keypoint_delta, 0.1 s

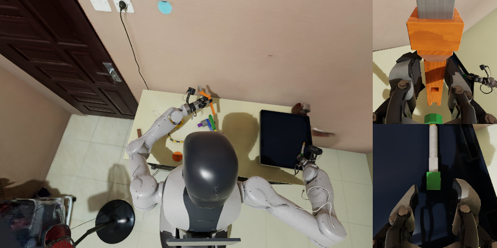R 773 1164 184, 32 76 57, 88 -3 -47, 44. L 143 998 531, 90 0 43, 30 -73 -62, 27. Camera 1227, -1 94 34, 100 1 0

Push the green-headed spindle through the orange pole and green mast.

R500506505497498502505498498 L500500500492520516508481483
